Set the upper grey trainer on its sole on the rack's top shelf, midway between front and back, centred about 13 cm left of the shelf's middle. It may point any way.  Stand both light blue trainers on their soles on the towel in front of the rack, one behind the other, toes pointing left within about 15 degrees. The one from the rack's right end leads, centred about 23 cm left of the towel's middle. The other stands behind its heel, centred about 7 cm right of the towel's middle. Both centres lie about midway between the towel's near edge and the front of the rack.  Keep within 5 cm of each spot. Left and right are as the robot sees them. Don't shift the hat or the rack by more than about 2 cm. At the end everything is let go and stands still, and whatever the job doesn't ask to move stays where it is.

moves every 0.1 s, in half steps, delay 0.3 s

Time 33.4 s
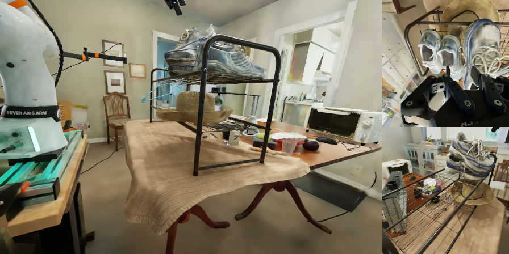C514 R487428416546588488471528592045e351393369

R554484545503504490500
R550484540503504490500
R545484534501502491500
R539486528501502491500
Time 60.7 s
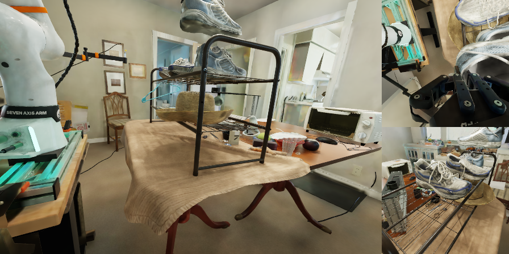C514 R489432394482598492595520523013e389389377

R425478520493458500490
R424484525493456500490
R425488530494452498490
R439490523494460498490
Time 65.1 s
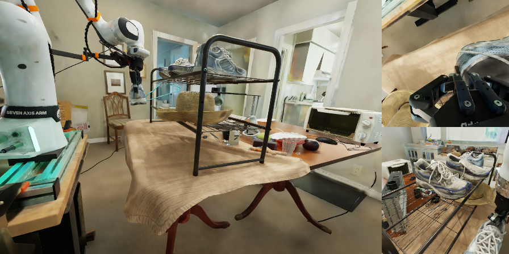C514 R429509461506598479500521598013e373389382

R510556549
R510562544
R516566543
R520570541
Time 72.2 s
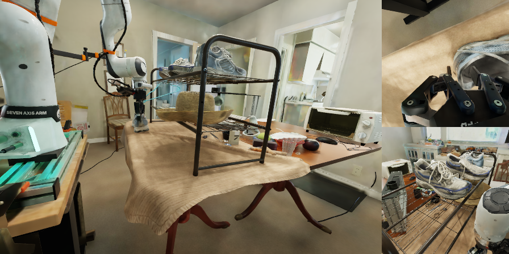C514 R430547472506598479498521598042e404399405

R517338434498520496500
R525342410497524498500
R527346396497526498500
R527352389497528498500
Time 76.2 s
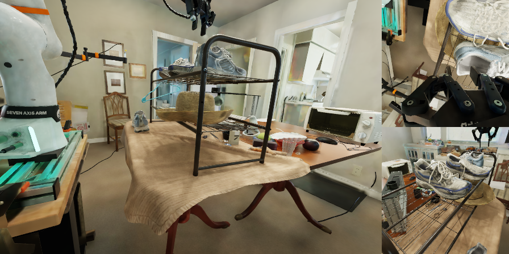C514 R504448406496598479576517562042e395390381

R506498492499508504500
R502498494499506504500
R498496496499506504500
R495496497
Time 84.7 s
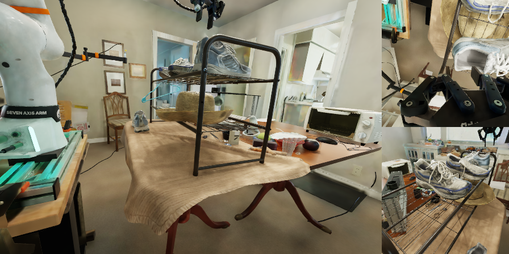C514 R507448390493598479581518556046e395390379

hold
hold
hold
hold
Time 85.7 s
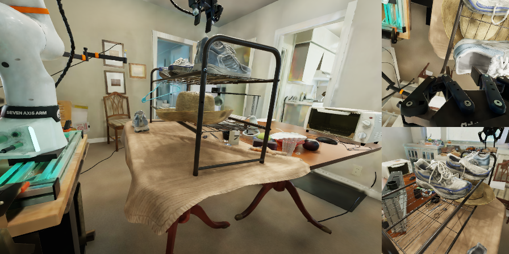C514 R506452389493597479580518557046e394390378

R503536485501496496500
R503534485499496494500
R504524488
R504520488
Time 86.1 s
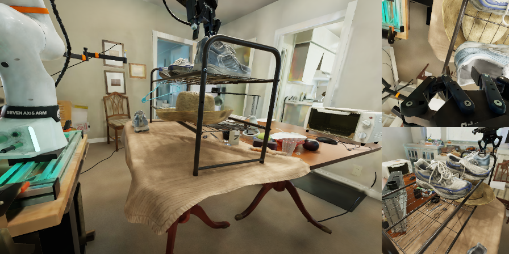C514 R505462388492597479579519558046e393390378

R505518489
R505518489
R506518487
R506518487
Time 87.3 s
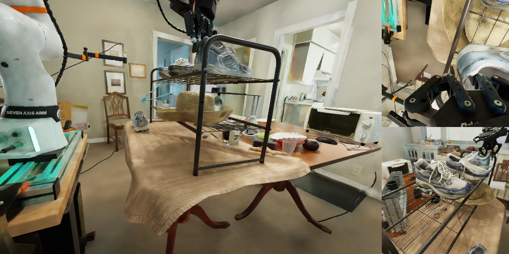C514 R504471386492597479579519559032e392390378

R504500498500498497491
R506500499500500497491
R506500499498500499491
R506500499
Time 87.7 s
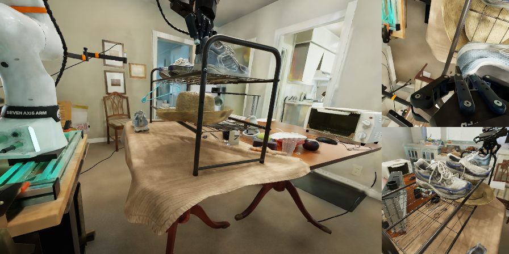C514 R504471385493597479578518559009e392390377

R506500499
R506500499
R506500499
R506500499
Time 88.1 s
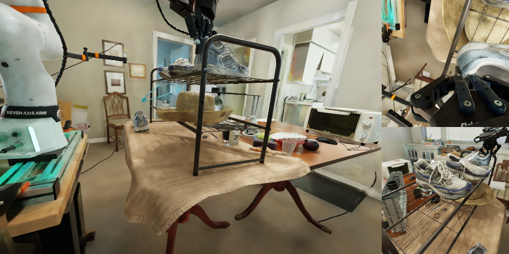C514 R504471385494597479578518560009e392389377

R506500499
hold
hold
hold
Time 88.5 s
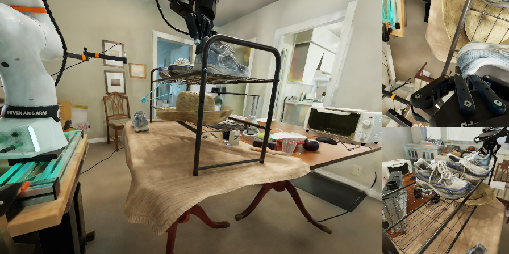C514 R504471385494597478578518560009e392389377

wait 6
R493454490
R482408477
R469366468
R455336466
R456368476503496502491
R448382480503494502491
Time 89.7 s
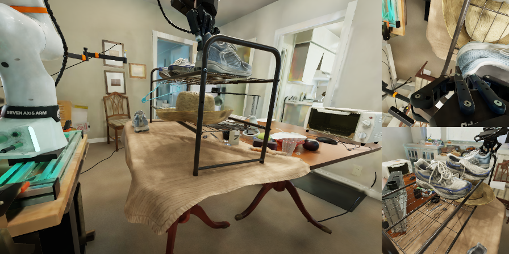C514 R505467383495597477579518558009e391389377

R441396483504494505491
R428410484504480508491
R421418483504466508491
R408434489504452508491
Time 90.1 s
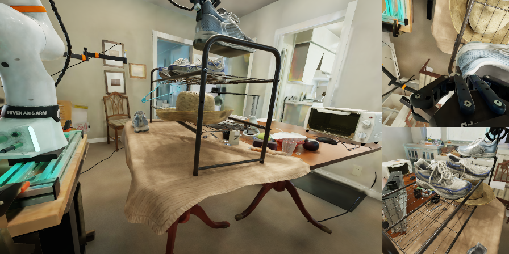C514 R502449378496597477580517557009e387389376

R395446492503446510491
R385466500503442510491
R381482506503440510491
R380502518503438510491
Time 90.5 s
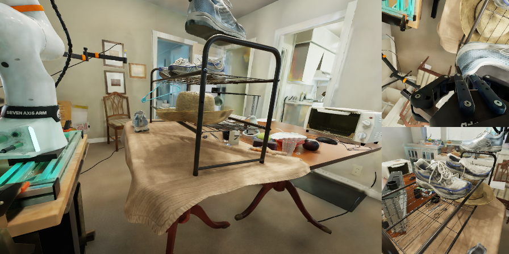C514 R497439376496597477573518566009e382388375

R384516526503436510491
R390530535503436510491
R395540541504436508491
R403546544505436506491
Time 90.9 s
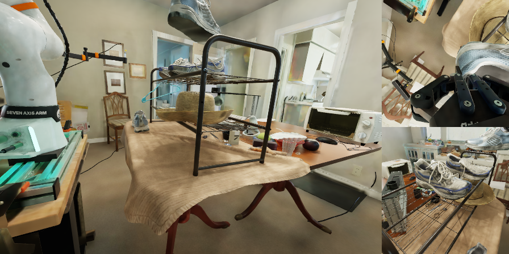C514 R484435376499597477550520584009e369389372

R406550546507436505491
R409550546507436505491
R410552544507436505491
R414554542507438505491
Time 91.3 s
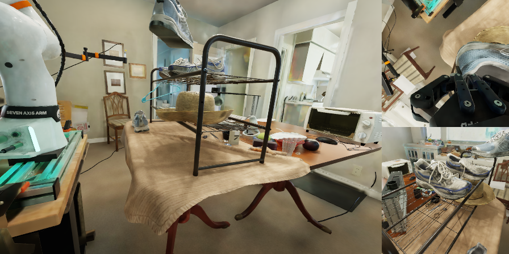C514 R472441382500597477523522595009e358391368

R420556541508438506491
R425560537508438506491
R430564536508436506491
R434574534509448504491
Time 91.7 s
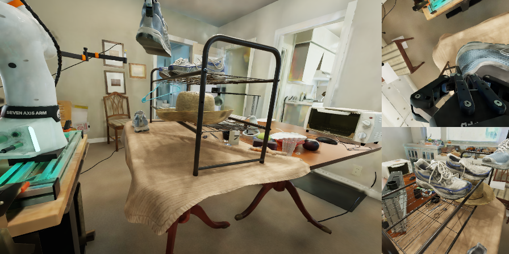C514 R463448388503597477494523597009e349395362

R436582531509460504491
R445590525509474501491
R451596521509484501491
R457598519509488501491
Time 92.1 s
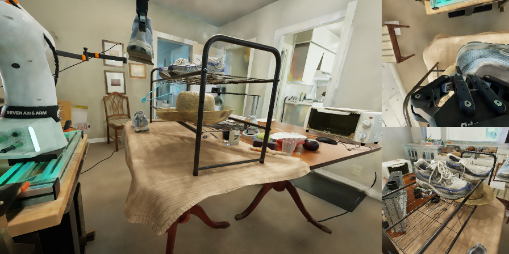C514 R456457393506598479469522593009e343399356

R464600516509492501491
R468600514509494501491
R472600512507496500491
R476576510507498500491
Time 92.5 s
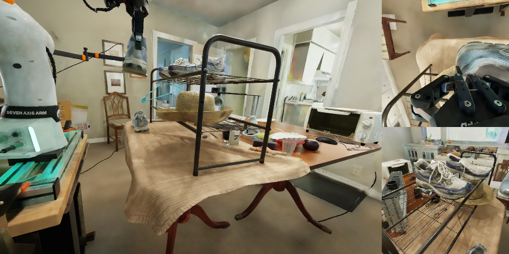C514 R453469395507598480463521590009e340401353

R478576507506500502491
R484580506
R485592504
R487576501
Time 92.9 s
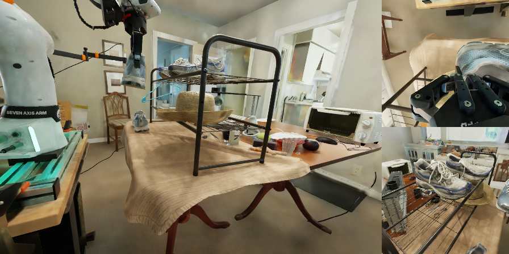C514 R451484396507598481461520590009e340401353

R490580497
R493582495
R495592494
R493576493
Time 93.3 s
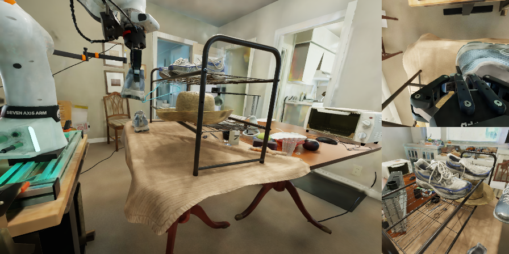C514 R450495397507598483460519590009e342400354

R493580490
R494582491
R497592490
R495576489
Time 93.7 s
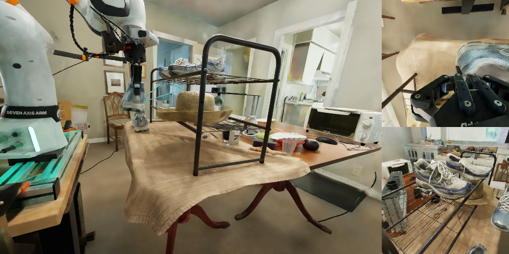C514 R450509398507598483460518590009e347396357

R494580488
R495584489
R497594490
R499598492
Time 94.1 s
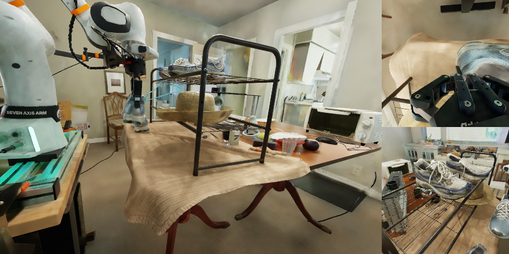C514 R450520398507598484460518590009e356393362

R501594496
R502574497
R512558501501502496491
R524540505503500490491
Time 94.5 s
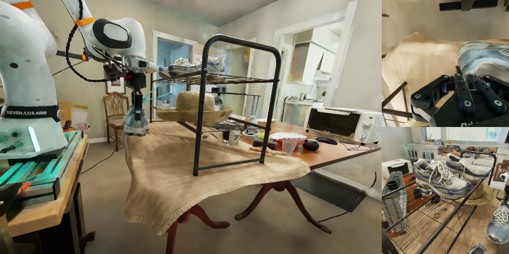C514 R450533398508598484460518590009e368389369

R528530505505502486491
R519518501504502491491
R517514500503502492491
R516508502503502492491
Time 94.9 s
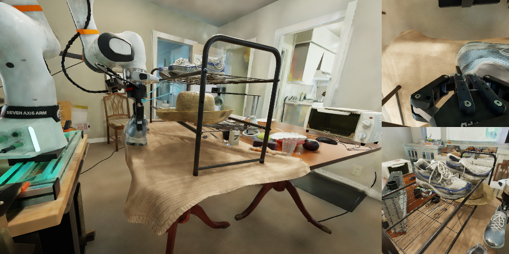C514 R452541398510598485460518590009e380388376

R518506503503502492491
R518506503503502492491
R519506501503502492491
R519506501503502492491
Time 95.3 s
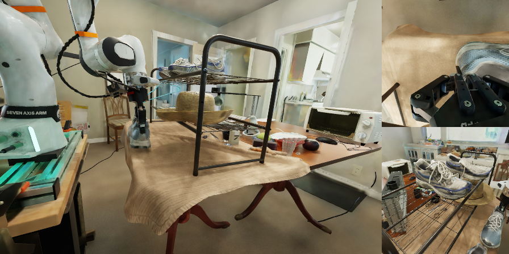C514 R455544400514598487461518591009e387389378

R514504500502502494491
R510502500
R506498499
R504496498
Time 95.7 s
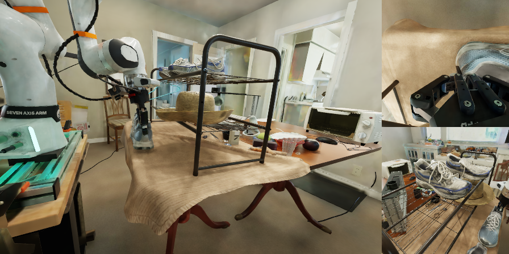C514 R457546401518598489462518591009e392390379

R502494497
R503492495
R502492494
R501494496
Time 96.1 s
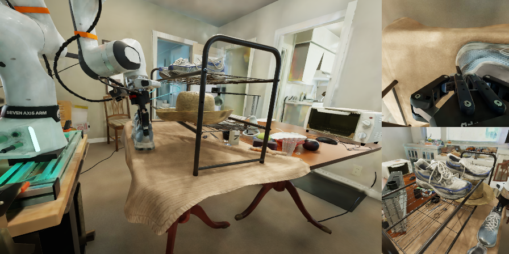C514 R458547401518598489463517591009e394390379

R501494496
R500494497
R500494497
R498496499
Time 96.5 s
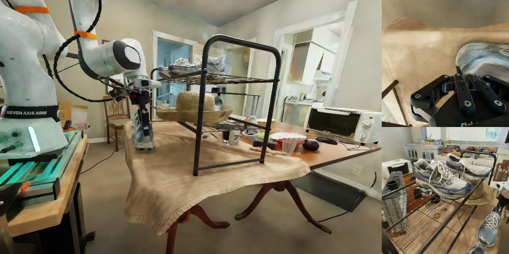C514 R458547401519598489463517591009e394390379

R497498498
R494500498
R494500498
R496500499
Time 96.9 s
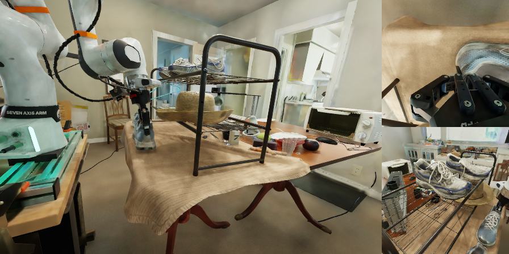C514 R459546401520597489463518591009e393390379

hold
hold
hold
hold
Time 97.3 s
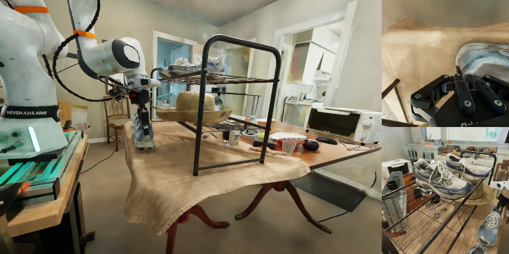C514 R458546400520597489463518591009e393390379

R500508500
R500514500
R500514500500500500533
R503514500500500503533
R504514501500500503532
R504514501500500503522
R504514501500500503512
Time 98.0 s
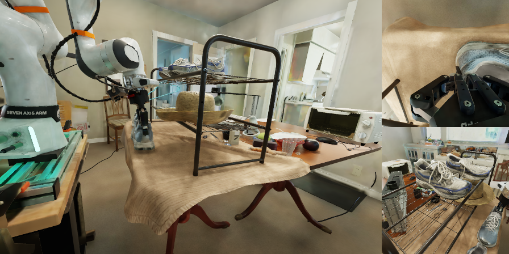C514 R457546400521597489463519591015e393390379

R503514500
R503514500
R502512501
R500508503
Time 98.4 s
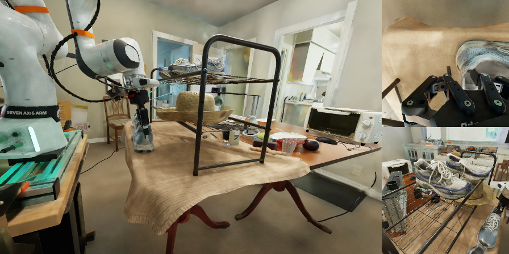C514 R458546400521597489463519591043e393390379

R500504503
hold
hold
hold
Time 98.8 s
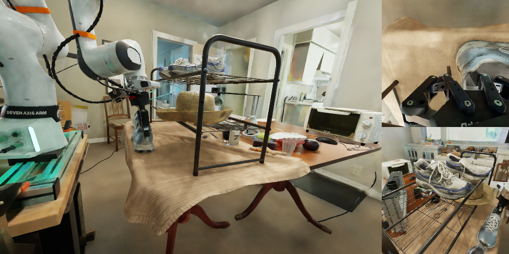C514 R458548400519597489463518591043e396390379

R494470501499500502500
R489444505
R481418506497500505500e346482482
R469398502493496503500e314486459
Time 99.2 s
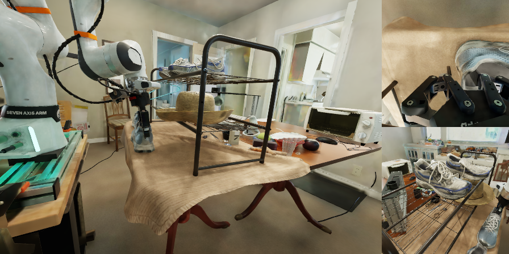C514 R458548401519598489463517591043e397391379

R453382497491496509500
R446376494491494513500
R438372491492496521500
R433372492493496524500
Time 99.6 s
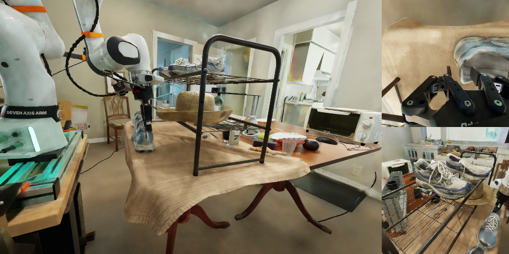C514 R459540402516598488464517592043e385389378

R445408498498496520500
R458444504501494516500
R465480505504494512500
R469498505504496512500
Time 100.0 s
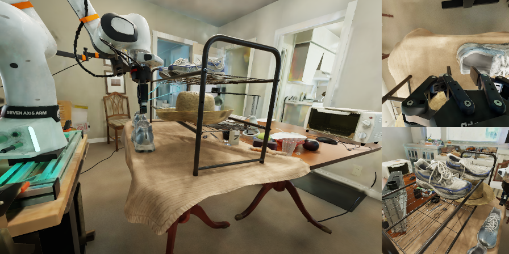C514 R455522400509598481463521591043e364390368

R472504505504496512500
R473504508503496510500
R478502507503496507500
R485500504
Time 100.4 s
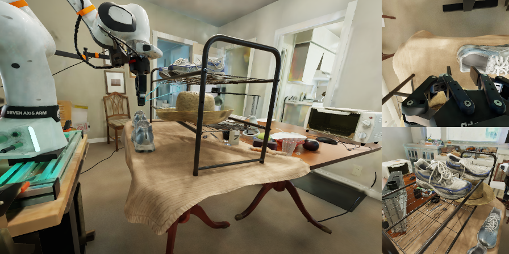C514 R453517400507598481462521590043e357392364

R492500501
R496498499
hold
hold
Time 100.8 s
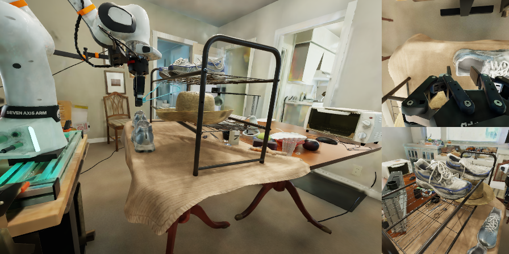C514 R450518401504598482460518590043e358392363

hold
hold
hold
hold
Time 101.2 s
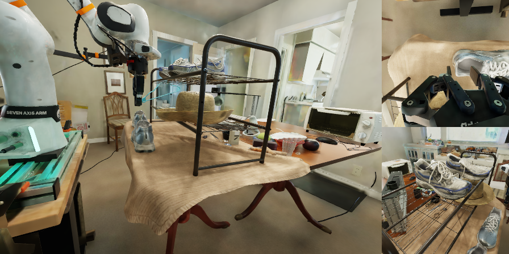C514 R450518401504598482460518590043e357392363

hold
hold
hold
hold
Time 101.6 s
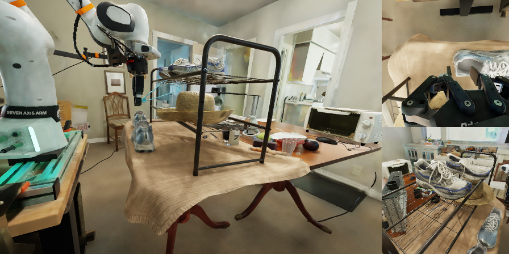C514 R450518401504598482460518590043e357392362

hold
hold
hold
hold
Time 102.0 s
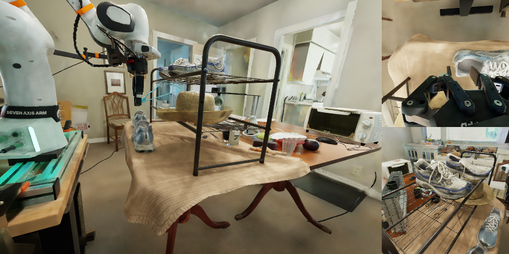C514 R450518401504598482460518590043e357392362

hold
hold
hold
hold
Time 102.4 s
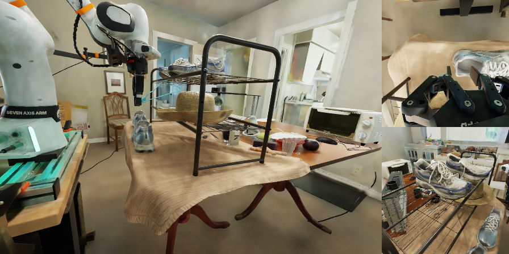C514 R450518401504598482460518590043e357392362

done
